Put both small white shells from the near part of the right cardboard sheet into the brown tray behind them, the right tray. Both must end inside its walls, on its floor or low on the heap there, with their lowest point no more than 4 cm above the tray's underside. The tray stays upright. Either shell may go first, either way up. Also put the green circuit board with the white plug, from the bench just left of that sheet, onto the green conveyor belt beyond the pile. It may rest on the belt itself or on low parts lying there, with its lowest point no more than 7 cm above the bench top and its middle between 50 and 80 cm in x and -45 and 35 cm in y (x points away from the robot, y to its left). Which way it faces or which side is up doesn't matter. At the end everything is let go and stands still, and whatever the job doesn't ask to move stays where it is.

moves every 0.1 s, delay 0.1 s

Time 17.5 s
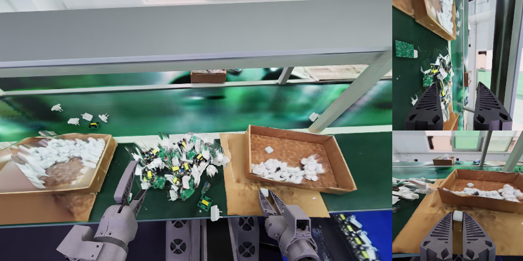C553 R569658290501560580600499499029e608595145 L452615287501538593497407538119e469579125

R501500500500500500471
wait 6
R499494495
R498488491
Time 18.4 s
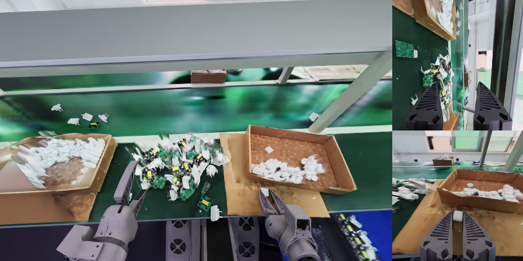C553 R569658290502560580600499498029e608595145 L452615287501538593497407538119e469579125

R495478487
R494471484
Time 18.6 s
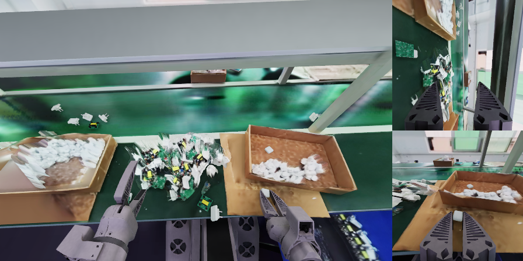C553 R568654288502559580600500498029e608593144 L452615287501538593497407538119e469579125

R494462488499498500490
R495456493498496500490e494500496
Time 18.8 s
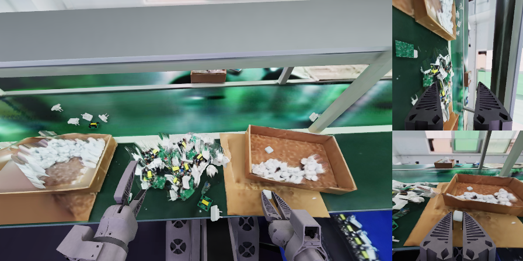C553 R567647285501560580600500499029e608591142 L452615287501538593497407538119e469579125

R506457514498494499490e487525519
R517462532497492499490
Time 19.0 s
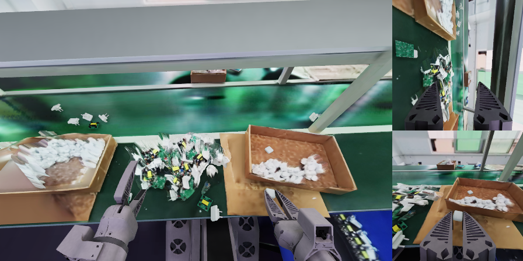C553 R568639285498561579600500502029e608593144 L452615287501538593497407538119e469579125

R526472546498491499490
R532480554499491498490
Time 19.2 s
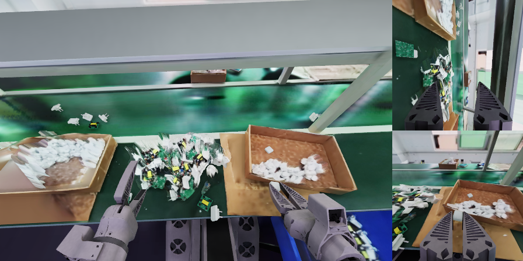C553 R571634291493564576600500508029e607601155 L452615287501538593497407538119e469579125

R536492556498491498490e551496572
R537498555498490498490e563473557
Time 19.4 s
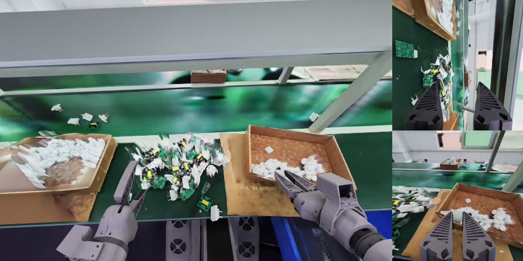C553 R577631302488566574599501515029e612606170 L452615287501538593497407538119e469579125

R540508552497490497490
R539515550497491497490
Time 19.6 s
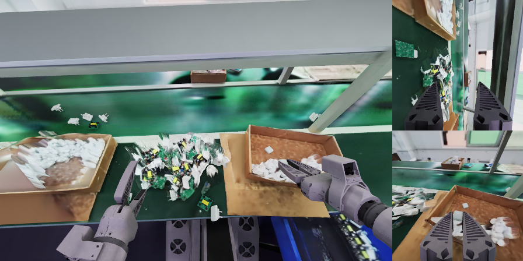C553 R584632312483568572597501523029e624601180 L452615287501538593497407538119e469579125

R536524546497492498490e532468532
R534530543498493498490e526471529
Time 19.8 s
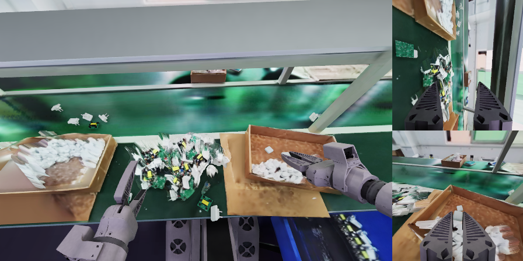C553 R591637322478570568596501529029e630595187 L452615287501538593497407538119e469579125

R529532534499496497490
R523529527
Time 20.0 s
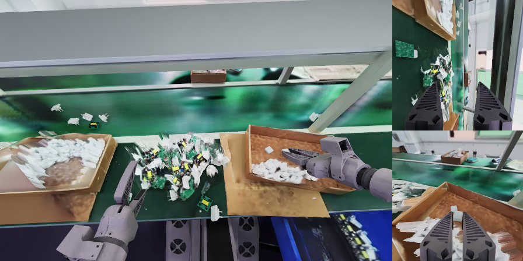C553 R597645329476571566594501534029e635590192 L452615287501538593497407538119e469579125

R514524518
R510519513
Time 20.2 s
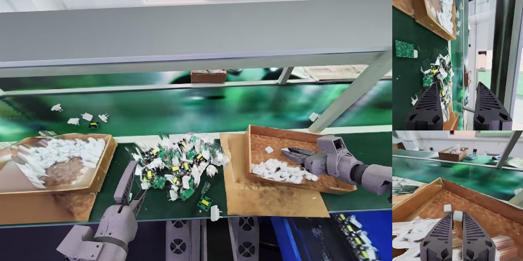C553 R600651333476572566594500534029e635590194 L452615287501538593497407538119e469579125

R505514508
R503509506
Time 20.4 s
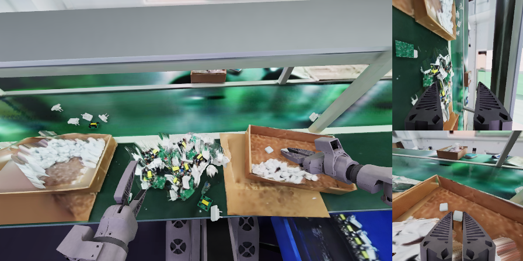C553 R602655335477571566594499534029e635591195 L452615287501538593497407538119e469579125

R501504503
hold
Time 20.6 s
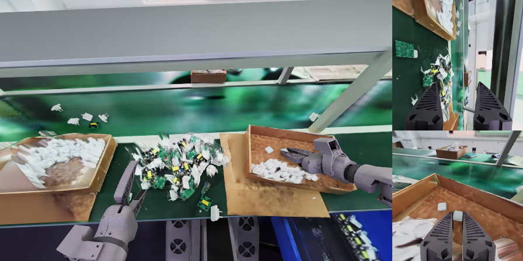C553 R602657336477571566594499534029e634591196 L452615287501538593497407538119e469579125

hold
hold
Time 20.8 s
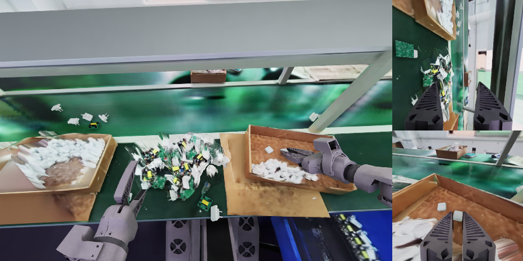C553 R602657336477571566594499534029e634591196 L452615287501538593497407538119e469579125

R500499501500499500528 L504500499501504503460
R500499500500499500528 L508500499502508506460
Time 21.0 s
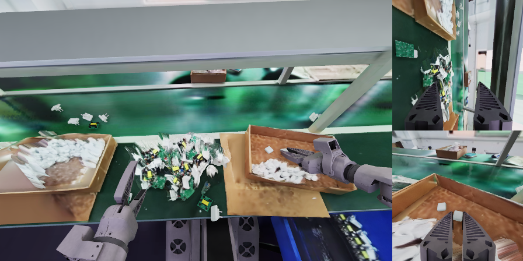C553 R602657336476571566594499534029e634591196 L452615287502537593498407537109e468579125

R503490497500500500525 L515501498503515510480e449489494
R504481494500500500505 L520500497504520513500e439487496
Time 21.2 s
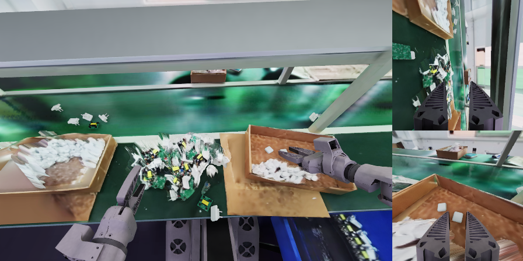C553 R603655336476571566594499534052e635591196 L454615287506536593506407535075e463578125

R506471485 L524502497505524517500
R509464478 L528502497506526518500
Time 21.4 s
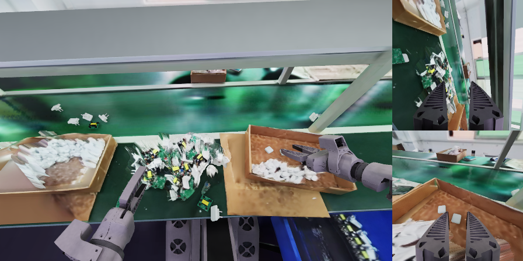C553 R604649335476570567594499534054e636589195 L457614287516533593520407530077e451576124

R514464467 L528502497506527518500
R517466458497499500500 L527501497506527518500
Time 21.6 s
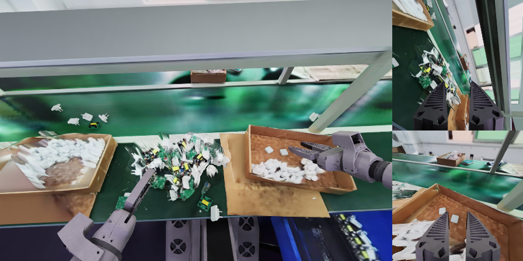C553 R608639332477569568594498534054e638586191 L462614286529532590537409520077e441574126

R515478457496499500500 L526501497507527518500
R512486461496499501500 L526501497507526518500
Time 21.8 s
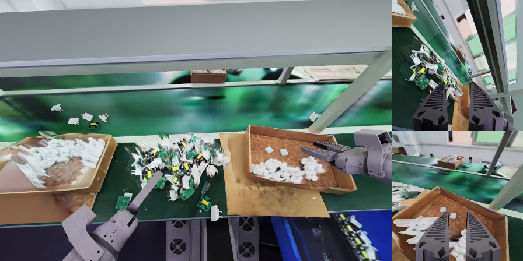C553 R612630325477570568594498534054e639583186 L467614286541532585551414508077e431573131

R510491471 L524502498507526518500
R508495479 L523501498507527518500
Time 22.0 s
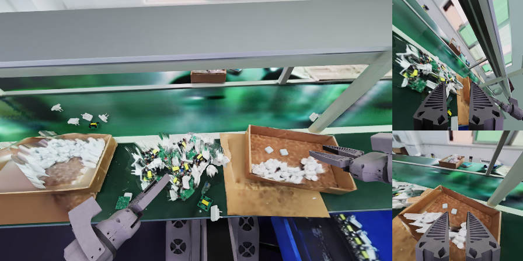C553 R614626319476571567594499534054e639582182 L472614285552534579562422493077e422573136

R503499488 L522502498507527517500
R500502494 L521502499507527517500
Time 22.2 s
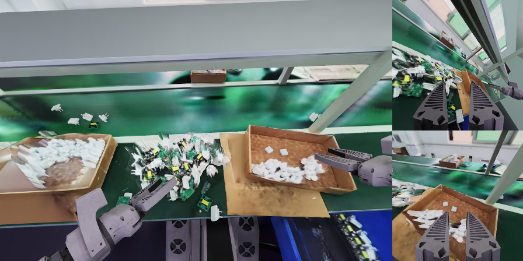C553 R616625316476571566594499534054e639581180 L477614285562537570568430477077e413572144

R499502497e503493496 L519502499508527517500
Re503493496 L518502499508527517500
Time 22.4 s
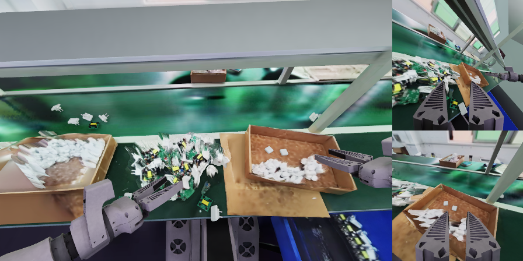C553 R616625315476571566594500534054e639581179 L482614285569541559569440460077e405570154

R499501499 L517502499508527517500
L516503499508527517500
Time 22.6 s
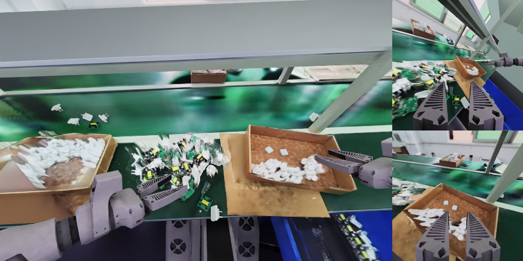C553 R616626314476571566594500534054e640580178 L486614284575546548567451443077e399566164

L516504499508528516500
L515504500509528515500
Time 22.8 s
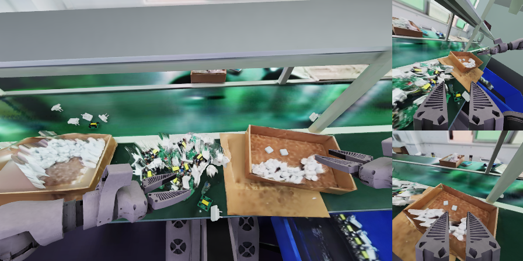C553 R616625315476571566594499534054e640580179 L489616283577553536559462429077e394560176

L513504501509528515500
L512505500509528515500
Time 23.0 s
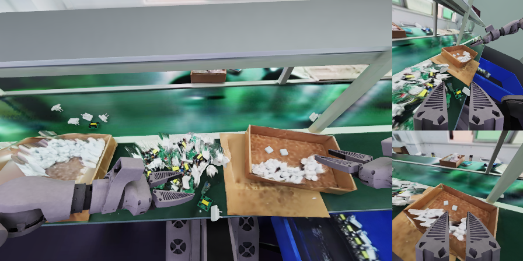C553 R616625315476571566594500535054e640580179 L492616283578557526550469419077e392555185

L510506501509529514500
L510507501509530513500e507477559
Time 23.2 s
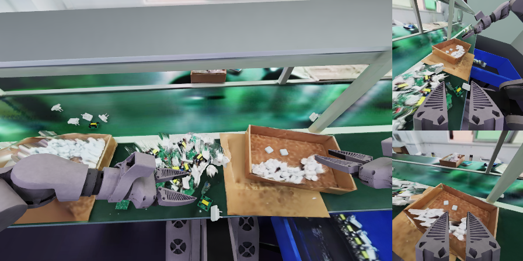C553 R616626314476572566594500535054e640580179 L496620280575565510531479407077e392545200

L506499511513529512500
Re502495497 L510497513515535512500e507546557
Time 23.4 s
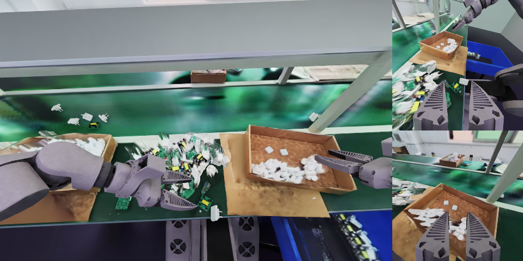C553 R616626314476572566594500535054e640579178 L497624278572570501519482403077e393542209

Re502495497 L516499511515542512500e514551570
L521502510515547513500e521533584
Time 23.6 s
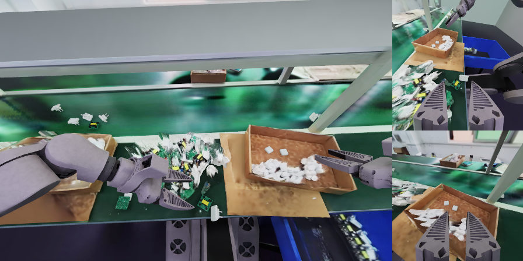C553 R616625314476571566594500535054e640579178 L496626278568573495506487401077e393547214

L521503511514548511500e526503590
L516505511513547510500e530478590
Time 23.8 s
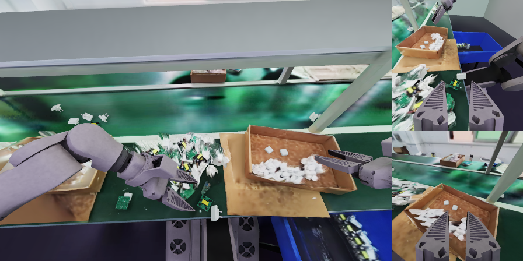C553 R616626314476572565594500535054e640579178 L499628276564576484487490401077e395553223

L510512511512540508500e530473576
L505516512510533507500e529475562
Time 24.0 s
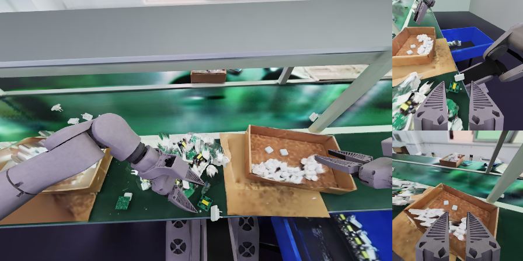C553 R616626314476572566594500535054e640579178 L503631276558578475467493406077e399553234

L503519512508521504500e522483542
L506517513506509501500e512493520
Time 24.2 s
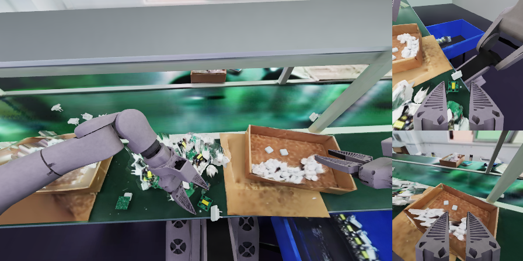C553 R616626314476572566594500535054e640578178 L503636275549581467450495414077e404550244

L505515507503502500500
L504513502
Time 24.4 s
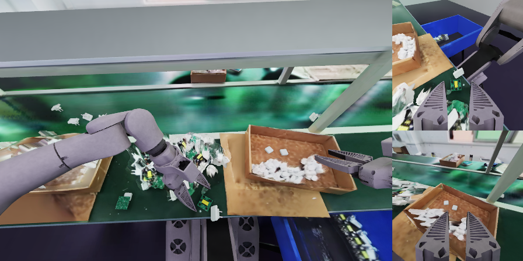C553 R616626314476572566594500535054e640578178 L504640277547582468446498416077e406549248

L502509501
L501504500e501497502
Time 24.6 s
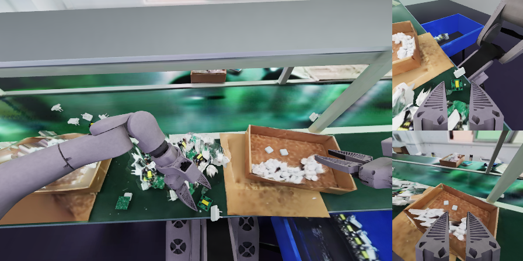C553 R616626314476572566594500535054e640578178 L505642278547582468446498416077e407549249

Le500495501
L500498503
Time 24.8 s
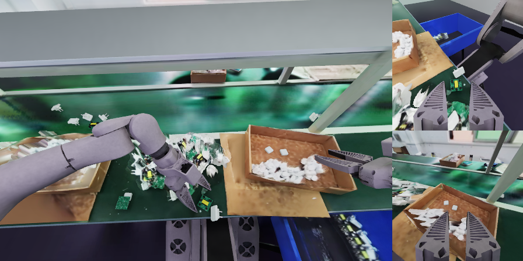C553 R616625314476572566594500535054e640578178 L505643277546582468446498416077e407549249

hold
hold
